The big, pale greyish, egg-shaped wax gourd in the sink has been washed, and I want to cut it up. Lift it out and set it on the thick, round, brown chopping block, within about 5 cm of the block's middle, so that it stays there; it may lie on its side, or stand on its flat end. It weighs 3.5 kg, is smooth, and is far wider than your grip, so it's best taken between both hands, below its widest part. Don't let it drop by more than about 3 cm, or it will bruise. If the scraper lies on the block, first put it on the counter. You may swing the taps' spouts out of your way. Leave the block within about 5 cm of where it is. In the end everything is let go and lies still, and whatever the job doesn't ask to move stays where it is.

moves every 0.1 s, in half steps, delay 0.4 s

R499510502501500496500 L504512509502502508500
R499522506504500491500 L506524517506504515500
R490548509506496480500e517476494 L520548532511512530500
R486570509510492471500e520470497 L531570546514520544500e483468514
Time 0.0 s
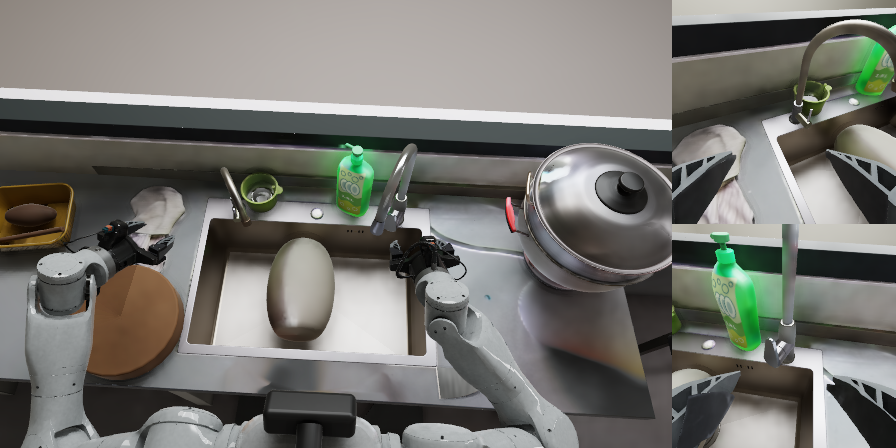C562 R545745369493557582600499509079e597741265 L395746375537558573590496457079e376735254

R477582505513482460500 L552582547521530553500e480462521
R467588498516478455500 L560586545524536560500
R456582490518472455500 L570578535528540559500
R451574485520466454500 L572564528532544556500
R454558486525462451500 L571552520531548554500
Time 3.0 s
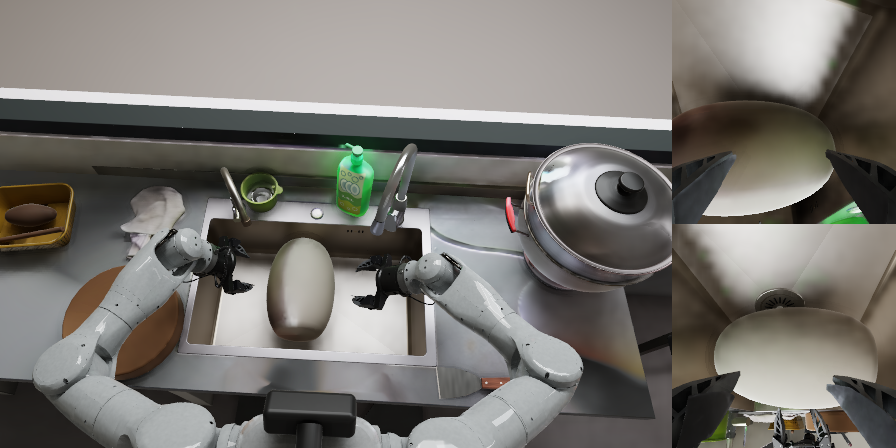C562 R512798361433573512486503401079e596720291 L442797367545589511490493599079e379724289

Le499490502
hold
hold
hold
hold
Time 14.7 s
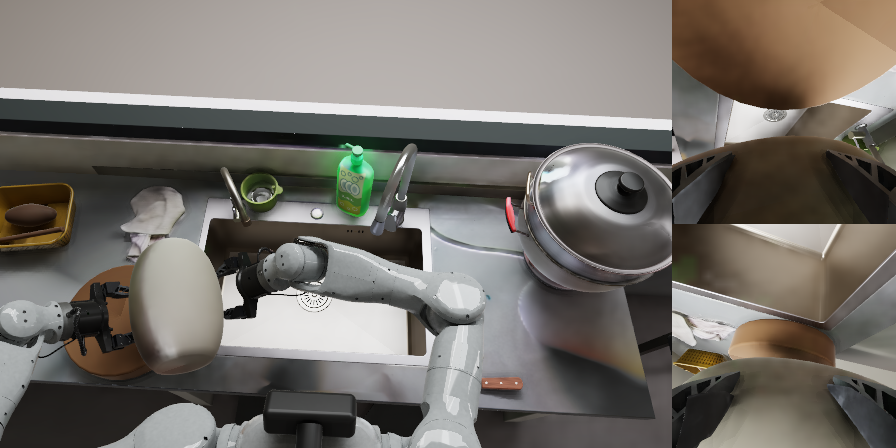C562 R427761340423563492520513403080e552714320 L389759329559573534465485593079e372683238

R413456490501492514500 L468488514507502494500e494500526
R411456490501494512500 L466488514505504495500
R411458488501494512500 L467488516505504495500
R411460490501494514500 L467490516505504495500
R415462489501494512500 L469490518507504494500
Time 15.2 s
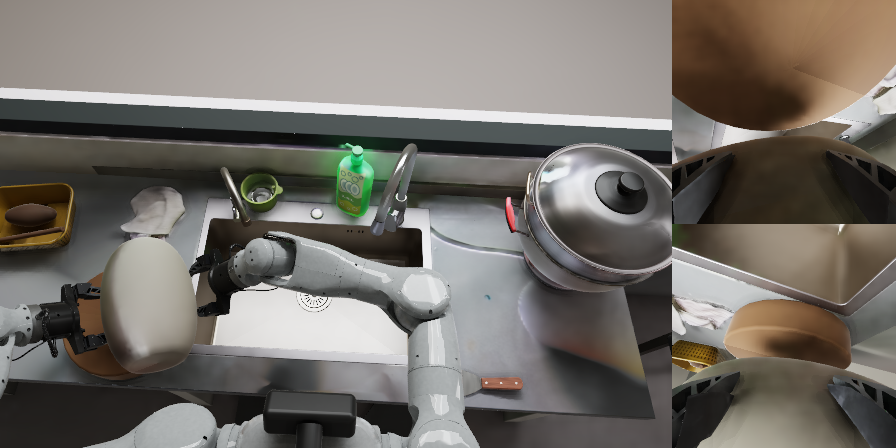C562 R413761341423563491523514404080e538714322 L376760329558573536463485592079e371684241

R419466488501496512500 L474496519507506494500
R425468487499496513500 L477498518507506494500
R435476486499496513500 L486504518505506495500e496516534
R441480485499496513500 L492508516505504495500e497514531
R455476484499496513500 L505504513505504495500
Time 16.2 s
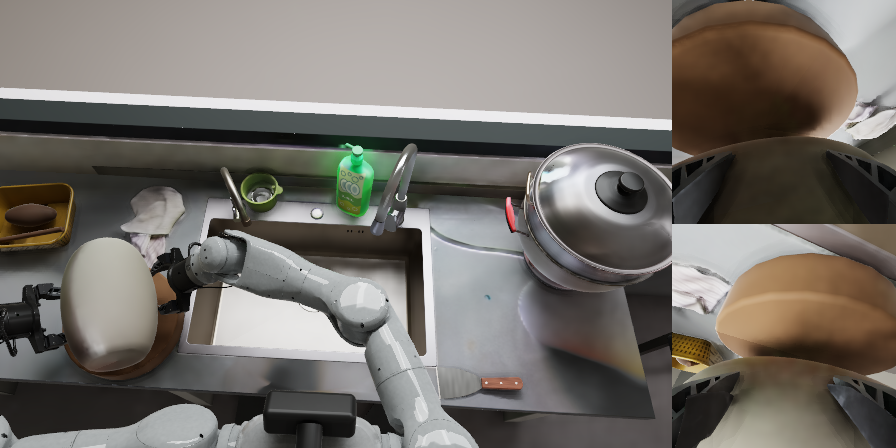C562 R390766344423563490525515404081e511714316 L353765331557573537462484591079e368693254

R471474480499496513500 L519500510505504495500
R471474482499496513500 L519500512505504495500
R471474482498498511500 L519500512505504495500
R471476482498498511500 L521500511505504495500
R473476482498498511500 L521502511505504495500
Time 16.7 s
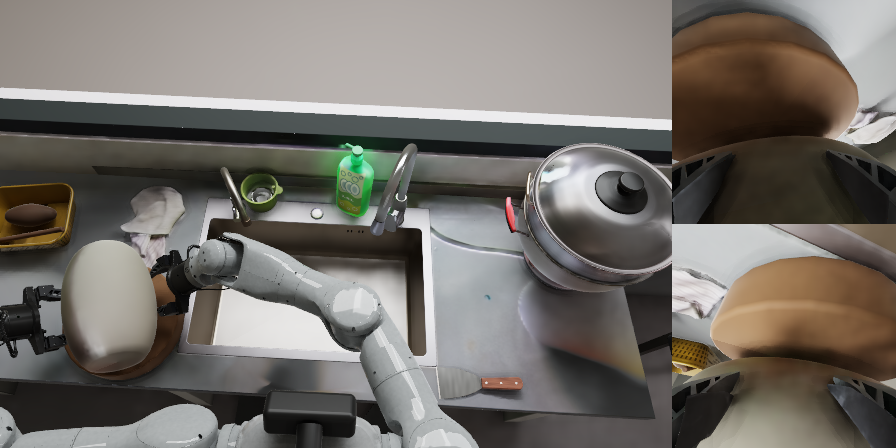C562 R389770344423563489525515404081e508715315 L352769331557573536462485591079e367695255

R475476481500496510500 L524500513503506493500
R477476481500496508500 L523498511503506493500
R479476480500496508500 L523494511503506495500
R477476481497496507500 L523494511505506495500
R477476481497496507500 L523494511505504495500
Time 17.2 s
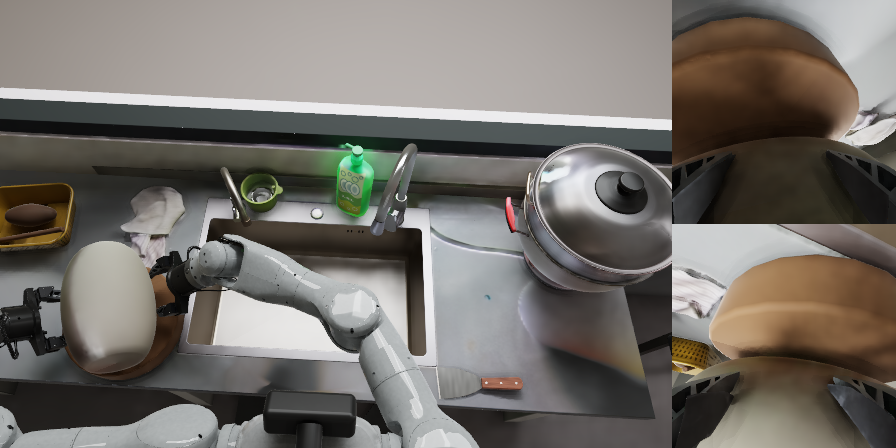C562 R388770344422561490525516404081e508716314 L351770331557573537462484591079e367696256

R479476480500496508500 L523494511503504495500
R479476480500496508500 L523494511503504495500
R479476480500496508500 L523494511503506495500
R479476480498496509500 L523494511503506495500
R479474480498496509500 L523494511505506495500
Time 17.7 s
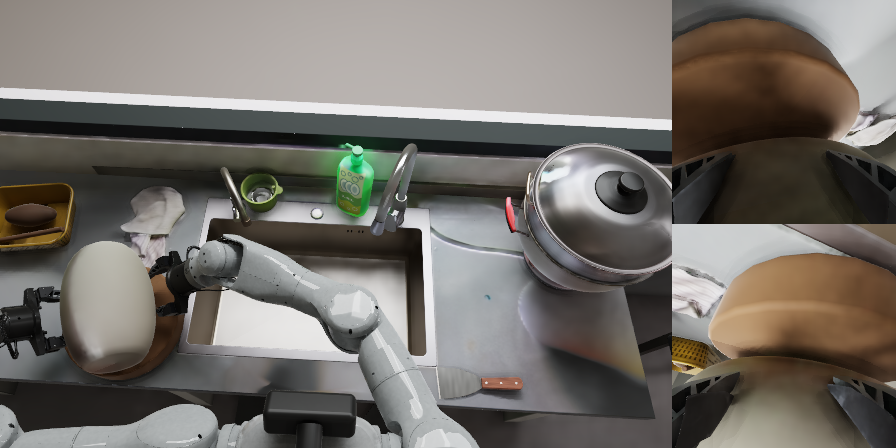C562 R388771344422561490525515404080e507716314 L351770331557573537462484591079e367696256

R479474480498496509500 L523494511505506495500
R479474480500496508500 L523496511503504495500
R481480482499496506500 L519498510503504495500
R484484483499498504500 L516498508
R489490486 L512500507501502496500
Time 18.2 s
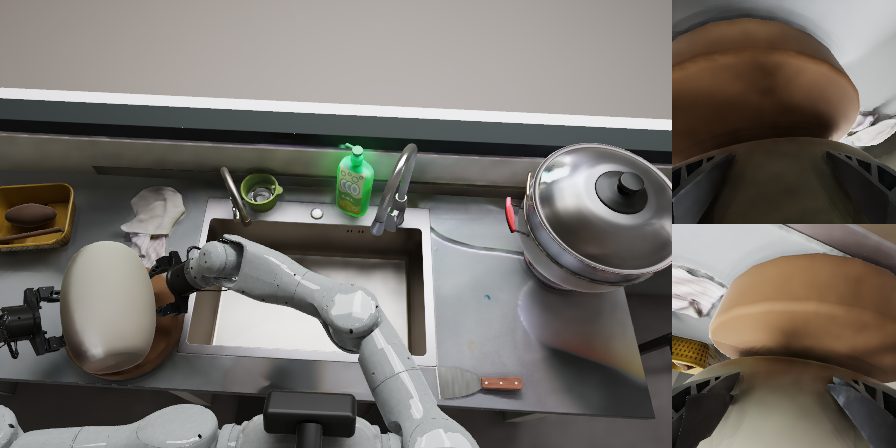C562 R388771344422561490525516404080e508716314 L351770331557573537462484591079e367696256

R491496488499498502500 L509502504
R496500491500498500500 L505502503502500500500
R500504492500498498500 L500502502
R505504497 L496502499499500502500
R509502502 L491502496
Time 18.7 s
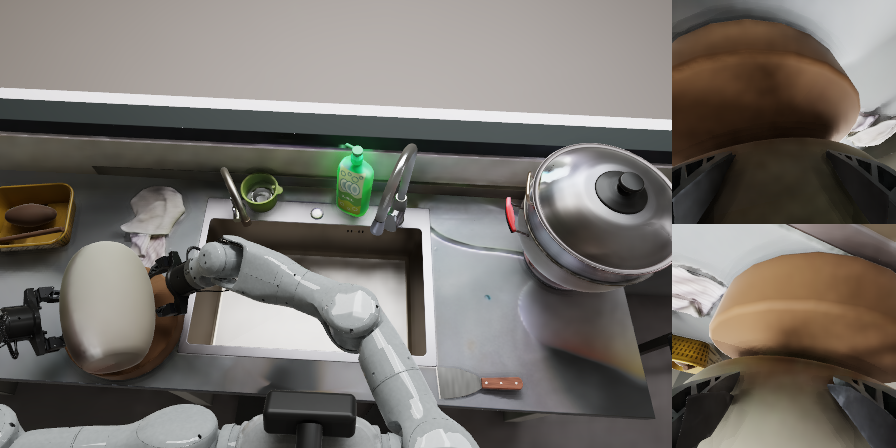C562 R387771344421561490524516404080e508716314 L351771331558573536462485591079e367697257

R509500504 L491500496
R509498504 L491500496499500502500
R509498504 L491498496
R512498506 L491498496499500504500
R509500504 L493500497
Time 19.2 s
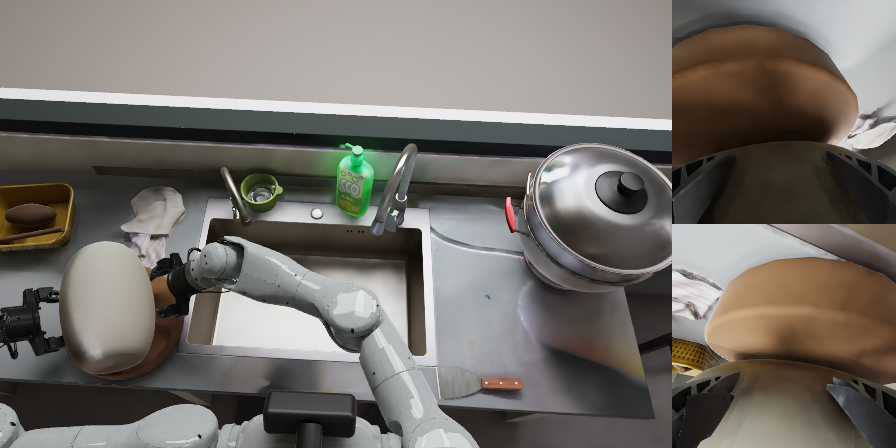C562 R389772343422562489525515404080e509716315 L350771331557574537462484591079e367697257

R505500503
hold
hold
hold
hold
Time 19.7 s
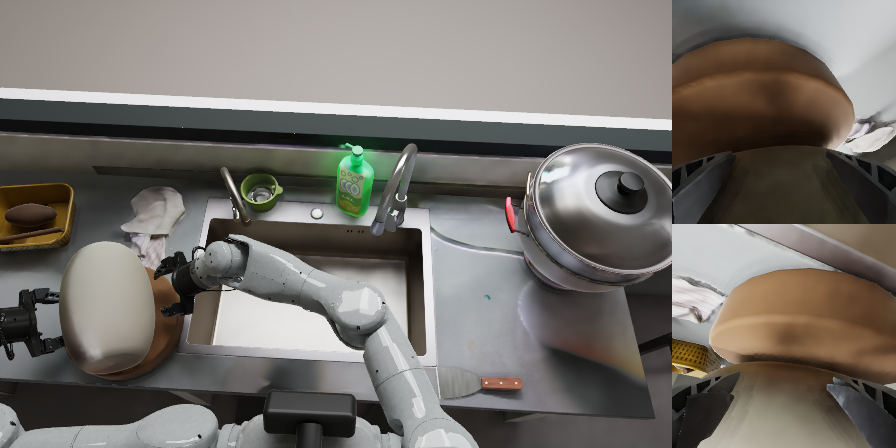C562 R391772344422562489525515404080e511716316 L348771330555575536462484591079e367697257

R504490501 L493492497
R509484502 L489484496501500504500
R518468508 L481468496503496505500
R527454512 L473456492505494505500
R532444515500498500500 L469450489506494507500
R532444513 L469448489506494509500
R532444515 L471448490506494507500
R532444513502498501500 L473450492506494507500e508462490
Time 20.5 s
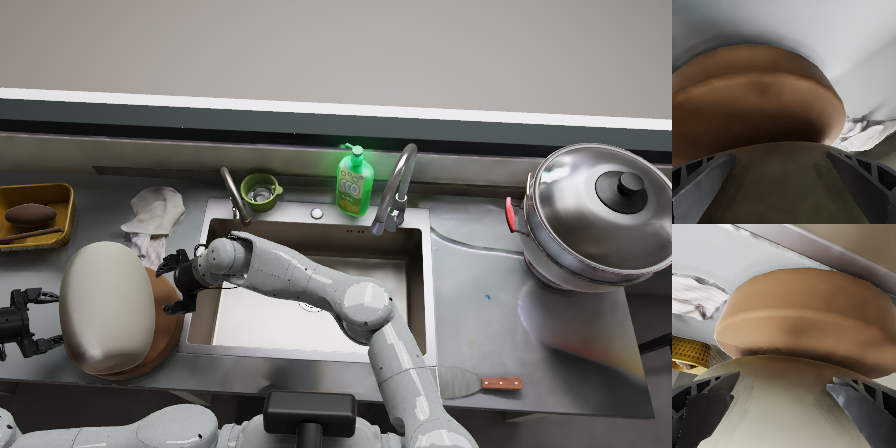C562 R394766345422562489525515404080e516713318 L344765328552576538461481590079e368694255

R527452512 L476458493503494505500e507462494
R523462509 L479470489499496506500
R515474505 L488482494
R509482502 L493486496502498501500
R504492499 L498494499
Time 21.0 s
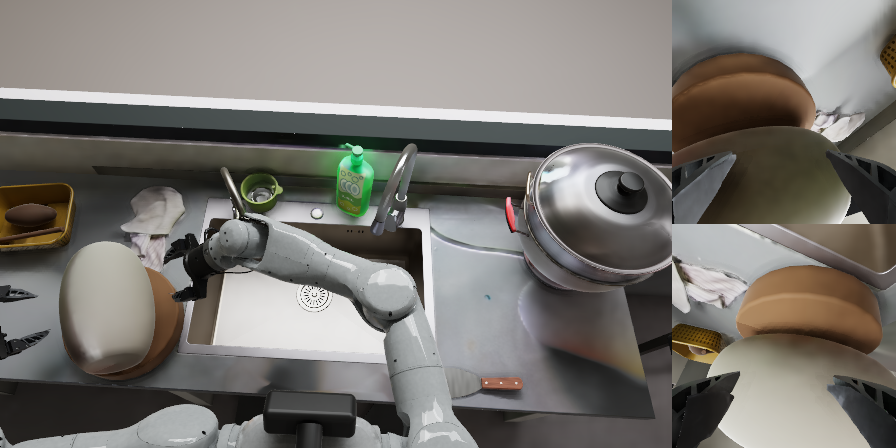C562 R402753348422561488527516405080e524706321 L336752326545577545457474587079e369687251

R500496500
hold
hold
hold
hold
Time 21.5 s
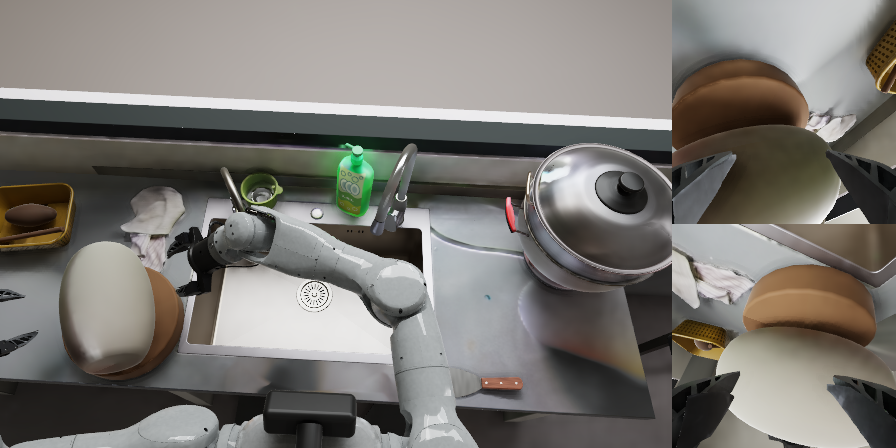C562 R405749349422561488527516405080e527704322 L335749325543578546457473586079e369685250

hold
hold
hold
hold
hold
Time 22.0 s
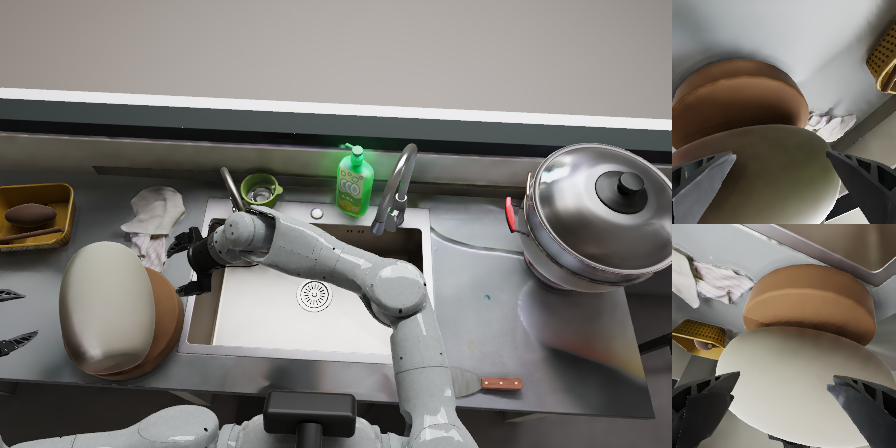C562 R405749349422561488527516405080e527704322 L335750325543578546456473586079e369685250

hold
hold
hold
hold
hold
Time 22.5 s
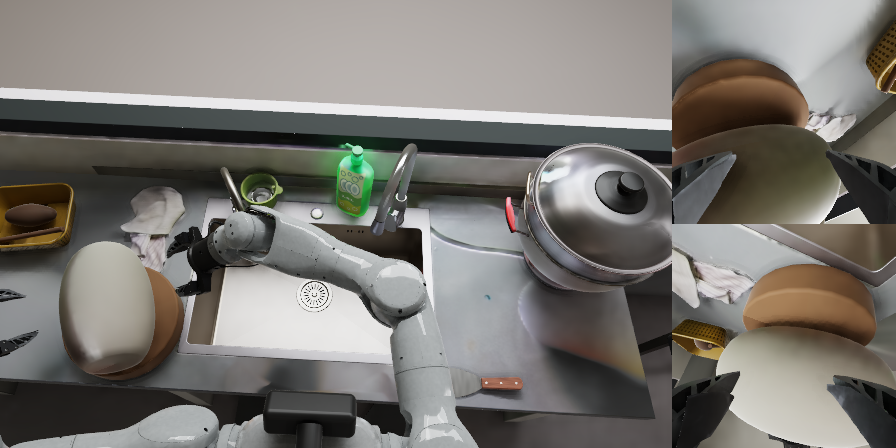C562 R405749349422561488527516405080e527704322 L335750325543578546456473586079e369685250

done
